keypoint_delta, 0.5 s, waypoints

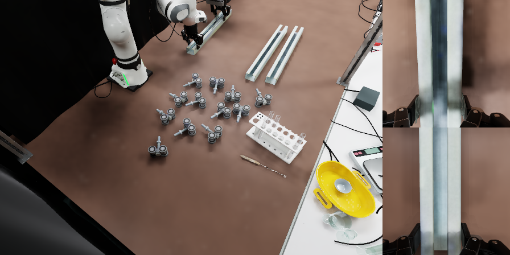R -41 841 1223, 6 99 9, 85 0 -52, 57. L 143 843 1526, 0 100 0, -85 0 53, 57. Camera 870, -5 81 58, 100 7 0

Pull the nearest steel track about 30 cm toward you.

R499501497519501489481501512 L501500499524501485479500513
